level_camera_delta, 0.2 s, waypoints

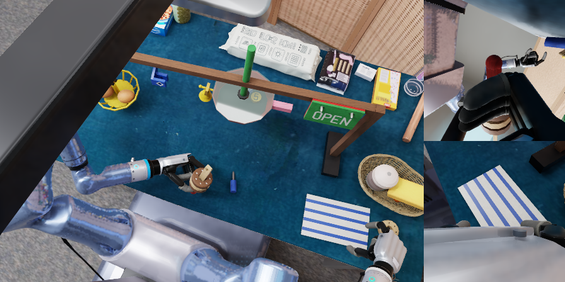R 421 1001 76, -44 79 44, 73 3 68, 72, tips -23 61 137, -29 151 136, -29 83 76, -47 87 73, -63 88 64. L -44 983 221, 69 -7 -72, 71 26 66, 19, tips 32 88 132, 37 127 130, 36 85 76, 53 87 71, 70 91 66. Camera 1083, 0 94 35, 100 0 0

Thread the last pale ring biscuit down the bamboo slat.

R533509502499512498508t500500500i500500500 L500500500500500500482t500499500i500500500
